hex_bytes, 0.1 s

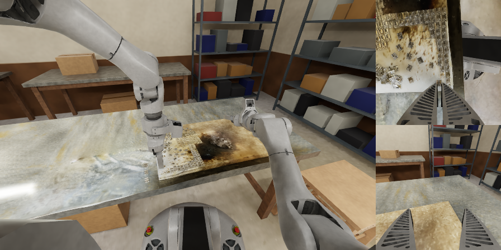R 275 436 753, 2 42 91, 100 -2 -2, 119. L -114 493 445, 0 100 0, 19 0 -98, 9. Base. Camera 547, 0 55 84, 100 0 0

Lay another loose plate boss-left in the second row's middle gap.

80080080080080080002180681880D80E8037CAF27800800800
